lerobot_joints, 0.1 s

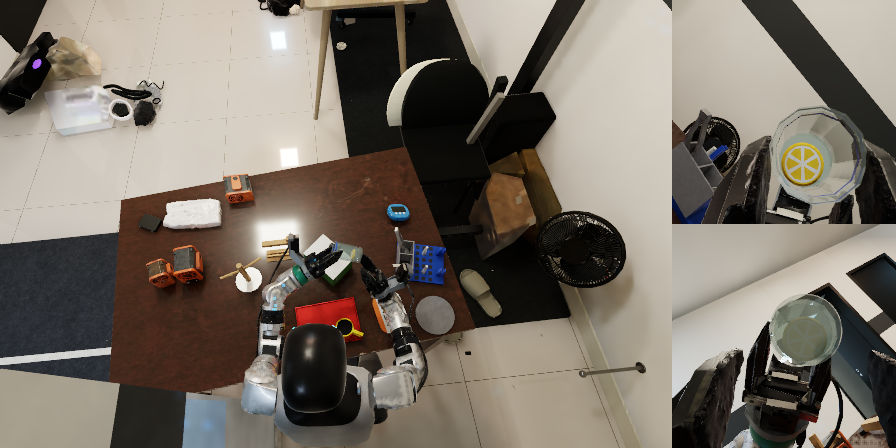R joints -25 -21 13 23 89 2 67, 320 -105 198, 51 51 69, 80 1 -60, 67. L joints -44 8 5 8 -62 49 -33, 348 -37 235, 40 -85 33, -71 -6 70, 45. Camera -32 -31 1135, 46 0 -89, -3 -100 -1
{"right_j1.pos": -24.7, "right_j2.pos": -21.2, "right_j3.pos": 13.1, "right_j4.pos": 22.5, "right_j5.pos": 88.6, "right_j6.pos": 1.8, "right_j7.pos": 67.3, "right_grip.pos": 86, "left_j1.pos": -44.2, "left_j2.pos": 7.6, "left_j3.pos": 5.4, "left_j4.pos": 8.5, "left_j5.pos": -61.8, "left_j6.pos": 48.8, "left_j7.pos": -32.6, "left_grip.pos": 58}

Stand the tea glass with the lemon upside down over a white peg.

{"right_j1.pos": -25.7, "right_j2.pos": -20.2, "right_j3.pos": 13.3, "right_j4.pos": 19.0, "right_j5.pos": 89.7, "right_j6.pos": 2.6, "right_j7.pos": 61.3, "right_grip.pos": 85, "left_j1.pos": -44.2, "left_j2.pos": 7.6, "left_j3.pos": 5.4, "left_j4.pos": 8.5, "left_j5.pos": -61.8, "left_j6.pos": 48.8, "left_j7.pos": -32.6, "left_grip.pos": 39}
